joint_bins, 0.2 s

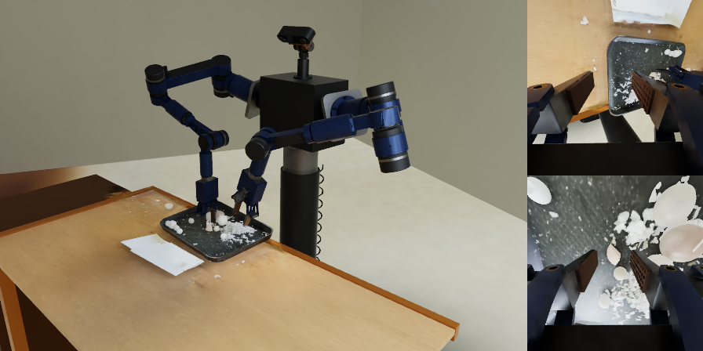R joints -18 65 -106 -110 -70 -4, 305 -157 46, 0 0 -100, -98 -18 -1, 43. L joints 4 41 -103 76 -51 117, 358 117 183, 1 -39 -92, 1 -92 39, 49. Torso joints 89. Base. Camera 1231 1226 846, -62 -71 -34, -75 66 0

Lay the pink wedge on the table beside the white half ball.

127 129 129 127 128 128 143 128 128 128 128 128 128 170 128 128 128 128
